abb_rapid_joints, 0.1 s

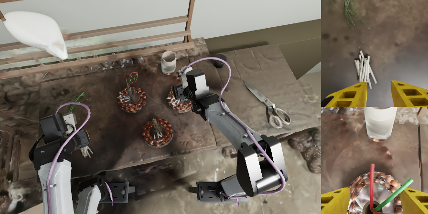R joints 21 95 63 -11 0 0, 429 -90 142, 69 25 -68, 35 -94 1, 55. L joints 21 53 46 -58 0 0, 198 326 150, 40 15 -90, 36 -93 0, 26. Camera 19 3 867, 39 0 -92, 0 -100 -1
T_ROB_R: MoveAbsJ [20.7,95.3,63.0,-10.6,0.4,-0.3], vmax, fine, tool0;
T_ROB_R: g_MoveTo 54.5;
T_ROB_L: MoveAbsJ [21.1,53.0,46.4,-58.2,0.0,-0.2], vmax, fine, tool0;
T_ROB_L: g_MoveTo 26.0;

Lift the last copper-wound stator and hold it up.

T_ROB_R: MoveAbsJ [20.6,96.1,62.3,-15.2,0.4,-0.4], vmax, fine, tool0;
T_ROB_R: g_MoveTo 55.5;
T_ROB_L: g_MoveTo 26.5;
